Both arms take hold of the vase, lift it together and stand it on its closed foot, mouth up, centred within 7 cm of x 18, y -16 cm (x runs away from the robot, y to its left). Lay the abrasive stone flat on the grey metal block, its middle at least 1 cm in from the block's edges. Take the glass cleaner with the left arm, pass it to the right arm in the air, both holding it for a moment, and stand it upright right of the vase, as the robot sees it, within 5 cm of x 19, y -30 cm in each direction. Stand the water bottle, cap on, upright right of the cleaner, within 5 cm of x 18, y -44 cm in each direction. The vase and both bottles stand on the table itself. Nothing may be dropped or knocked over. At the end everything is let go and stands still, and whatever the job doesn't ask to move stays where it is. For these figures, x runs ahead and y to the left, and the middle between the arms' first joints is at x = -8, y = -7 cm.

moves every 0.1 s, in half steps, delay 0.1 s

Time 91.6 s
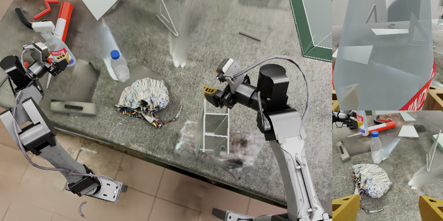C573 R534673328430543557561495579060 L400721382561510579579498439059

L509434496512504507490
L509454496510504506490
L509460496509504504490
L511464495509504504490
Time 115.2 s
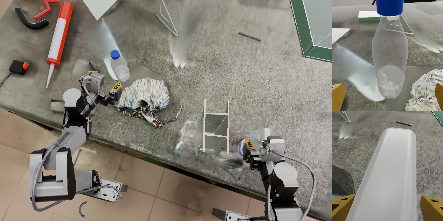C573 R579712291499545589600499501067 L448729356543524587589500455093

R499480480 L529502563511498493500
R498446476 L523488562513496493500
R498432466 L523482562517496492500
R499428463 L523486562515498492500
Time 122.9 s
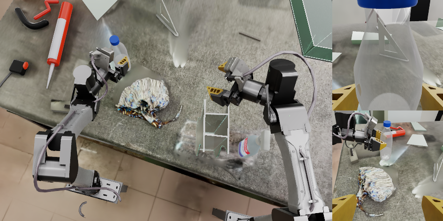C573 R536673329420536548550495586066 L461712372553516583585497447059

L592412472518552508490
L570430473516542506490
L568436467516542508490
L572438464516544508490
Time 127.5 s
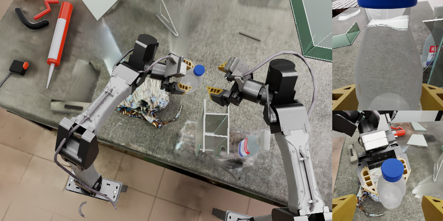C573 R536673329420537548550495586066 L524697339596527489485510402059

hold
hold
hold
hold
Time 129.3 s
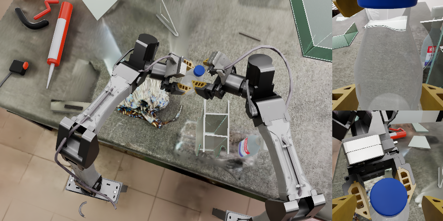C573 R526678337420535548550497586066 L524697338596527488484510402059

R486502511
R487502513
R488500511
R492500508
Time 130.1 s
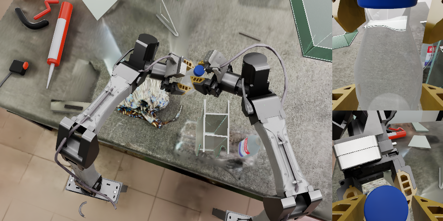C573 R524679338420536548551497586041 L524697338596527488484510402059

R495496505502504500464
R495498505500504500464
R497498505500504500464
R497496505
R497496505
R495496503
R497496505
R497496505
R497496503
R495496503
R497498505
R497496505
R497496505
R495496503
R497496503
R497496503
R497496505 L500500500500500500535
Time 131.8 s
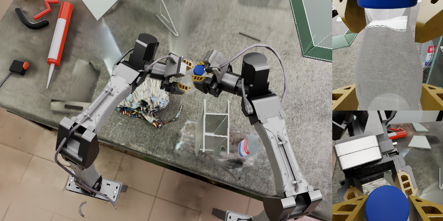C573 R524679338420535548551497586036 L524697338596527488484510402059

R497496503 L500500500500500500535
R497496503 L500500500500500500527
R496488499
R495484497 L501502504
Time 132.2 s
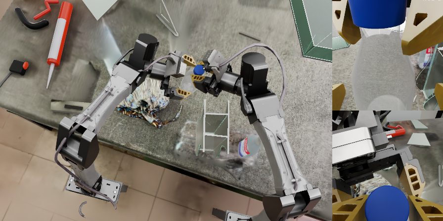C573 R524681339421537549552498585036 L524696338596526486483510402093

R493484496 L501504506
R493484496 L501504506
R493482496 L485500508
R493482496 L469496509
R508480498503504503490 L445488511
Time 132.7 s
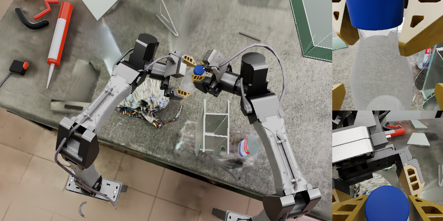C573 R524681339421537549552498585036 L523697337595526485482507402093

R520476499503510503490 L424478518506496501500
R520476499503510503490 L440474514512498497500
R543476500503516503490 L445470509518498496500
R572476501503524503490 L441472502516496496500
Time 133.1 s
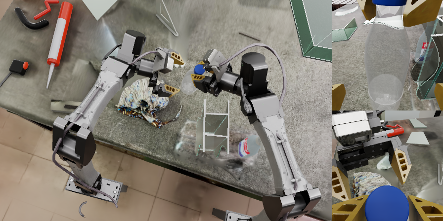C573 R524681340422537550554499584036 L513697340595527486485503401093

R587474502502528501490 L437472503516494496500
R597462493505530503490 L441470504516492496500
R595456484507530503490 L452478497514492497500
R595458477507530504490 L458488496510492500500
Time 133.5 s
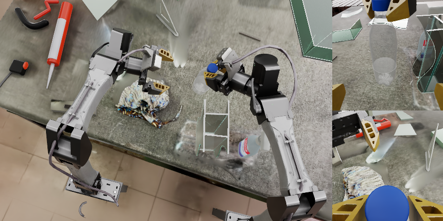C573 R539685342430541559565503576036 L504693342596526491489508401093

R573460480509522502490 L467498491504494501500
R573466477507522503490 L480506492
R577474469505524503490 L487510491
R588476465505528503490 L491510490
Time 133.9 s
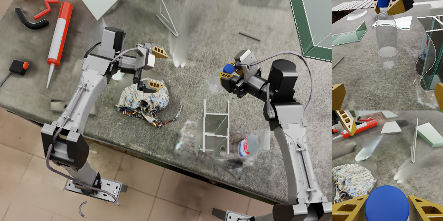C573 R550685341437541566574504568036 L501692343597525493490510401093

R573468470507524503490 L489510490
R570466465508524500490 L489510490
R570472459506526501490 L489510490
R583478451504530501490 L489510490
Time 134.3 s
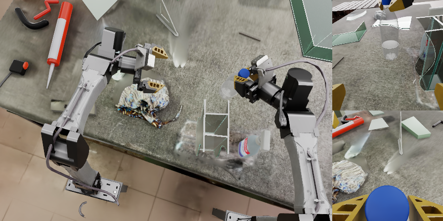C573 R562686337446543572581505558036 L501692343597525493490511401093

R569474461506526501490 L491510490
R566474460508526500490 L491510490
R567480453506526501490 L492506494
R580484446504530499490 L493504496
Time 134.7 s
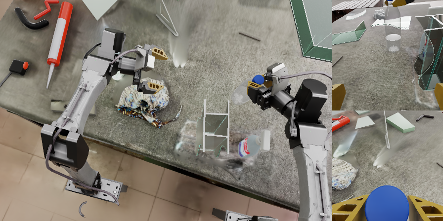C573 R573687332456544578588505547036 L501692342597525493490510401093

R564480456506524499490 L493504496
R561484453506524499490 L493504496
R561492444504526499490 L493504496
R574496437504530499490 L493504496
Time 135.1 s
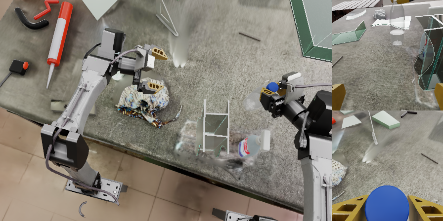C573 R582687327465545582593505537036 L501692342597525493490510401093

R558488451506526499490 L495502497
R555490448506526499490
R556496441504526499490 L498504499
R566502433501530498490 L498504499
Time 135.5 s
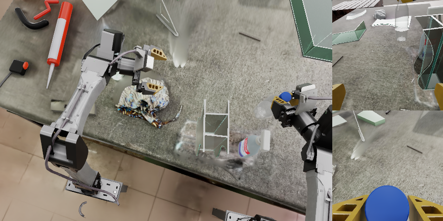C573 R592689320476545586597505525036 L500692342597525493490510401093

R551494445503526497490 L498504499
R544500442503526497490 L498504500
R546506434503528497490 L498504500
R556512423501532498490
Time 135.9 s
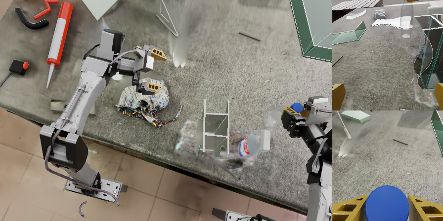C573 R602692310489547588599504510036 L500692341597525493490510401093

R543504440503526497490 L498504500
R535510440503526497490 L498504500
R531520433501528498490
R536526419501534498490
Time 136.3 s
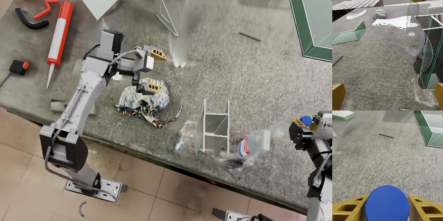C573 R608695301501548588600504497036 L500692341596525493490510401093

R531514439503528497490
R525522441503530497490
R522536437501532498490
R524544428500536498490
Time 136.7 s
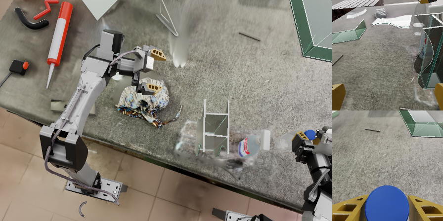C573 R611700291513549586599503483036 L500693341596526494491510401093

R526542438501538496490
R523542449501536496490
R519544460501532496490
R518528473503526495490
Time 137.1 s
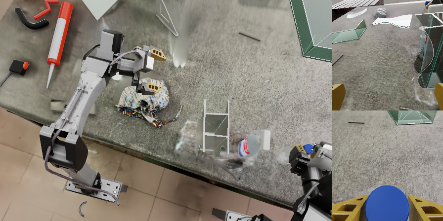C573 R614708282527551582595501468036 L500693342596526494491510401093

R514522482503520497490
R508520492505514497490
R505520495505512497490
R503516495503510497490
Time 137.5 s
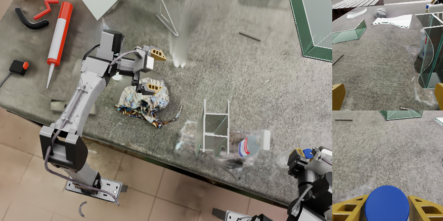C573 R615712281532551580592501462036 L500693341596526494491510401093

R504514493503508497490
R505510495505506497490
R503514495505506497490
R503514495505506497490
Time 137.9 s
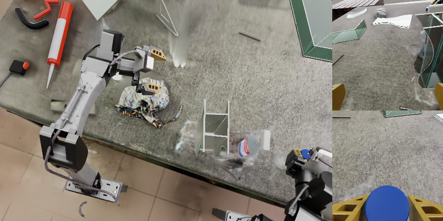C573 R615715281533551579592501461036 L500693341596526494491510401093

R503508495505506497490
R503500495505504497490
R501500496505504497490
R501500496503504497490
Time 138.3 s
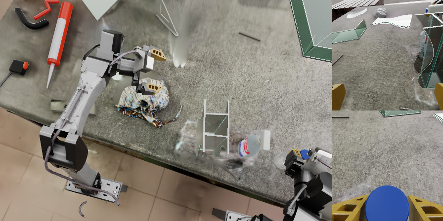C573 R615716281534551579592501460036 L500693341596526494491510401093

R503502495503504497490
R501500496503504497490
R501500496503504497490
R501500496503504497490
R501500496503504497490
R501500496503504497490
R503502497
R503502497
hold
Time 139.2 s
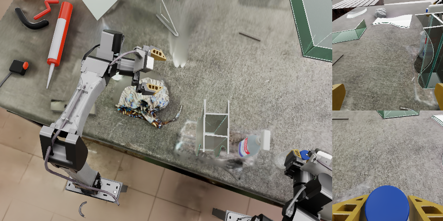C573 R615716280535549580591500459036 L500693341596526494491510401093

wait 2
R502502500502500500534
R502502500500500500534
R500502498500500500528
R500508498
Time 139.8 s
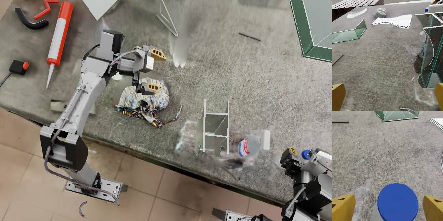C573 R615715281536547581591500459069 L500693341596526494491510401093

R500510498
R500512498
R500512498
R495498489
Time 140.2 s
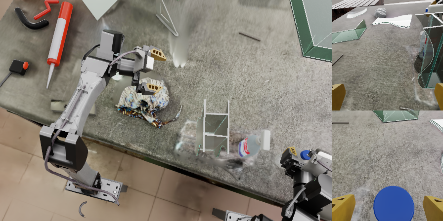C573 R615715281536547581591500459069 L500693341596526494491510401093

R491484480
R485450462
R482412457
R490372467509500494500
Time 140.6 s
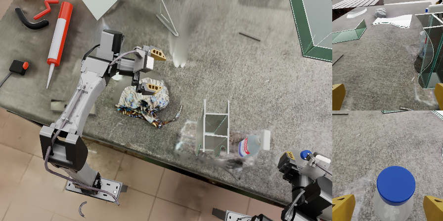C573 R613714276535552578591501459069 L500693341596526494491510401093

R491360481509498494500
R495380497505496497500
R499408504
R499450506
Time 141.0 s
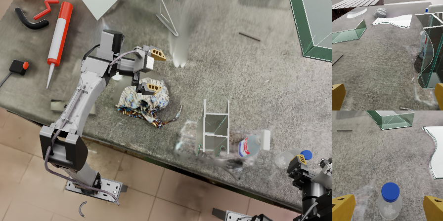C573 R611694272538547580590500457069 L500693341596526494491510401093

R499474504
R496488501
R496488501
R497488503
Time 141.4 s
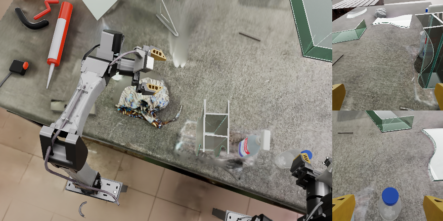C573 R612691272538548579590500457069 L500693341596526494491510401093

R497488503
R499488502
R499488502
R499488502
R499488502
R499488502
R497488503
R499488502
R498490500
R498492500
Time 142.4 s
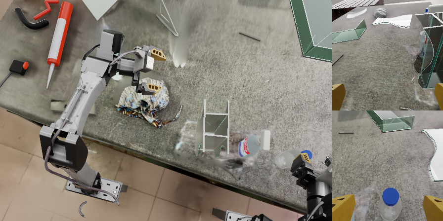C573 R612690272537548580591500458069 L500693341596526494491510401093

R498492500
R499492502
R498492500
R498492500
R498492500
R498492500
R498492500
R499492502
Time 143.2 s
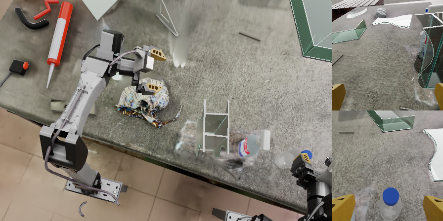C573 R611690272537548580591500458069 L500693341596526494491510401093

hold
hold
hold
hold
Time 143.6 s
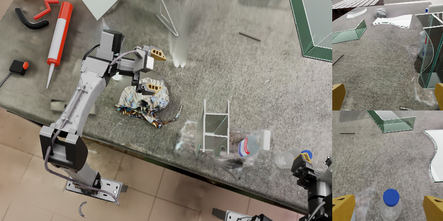C573 R611689272536548580591500459069 L500693341596526494491510401093

hold
hold
hold
hold
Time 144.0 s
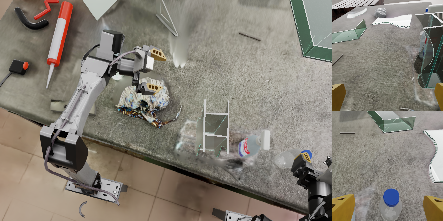C573 R611689272536548580591500459069 L500693341596526494491510401093

hold
hold
hold
hold
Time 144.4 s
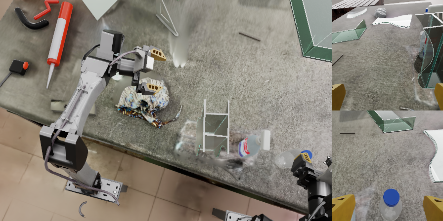C573 R611689272536548580591500459069 L500693341596526494491510401093

hold
hold
hold
hold
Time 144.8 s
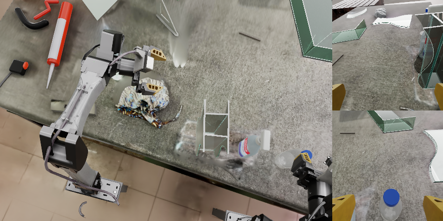C573 R611689272536548580591500459069 L500693341596526494491510401093

done
